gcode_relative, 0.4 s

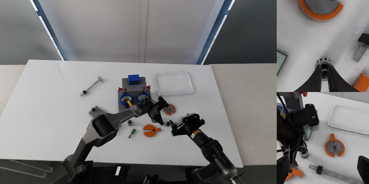R 235 -195 200, 78 33 -54, 39 -92 1, 94. L 319 -93 49, 20 -27 -94, -82 -57 -1, 11. Camera -107 9 960, 55 1 -84, 4 -100 1

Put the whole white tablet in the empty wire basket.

T1 G91 G1 X0.0 Y0.0 Z0.0 A0.0 B0.0 C0.0 S94.2
T2 G91 G1 X-0.2 Y0.4 Z-0.2 A0.3 B-0.2 C0.3 S22.4
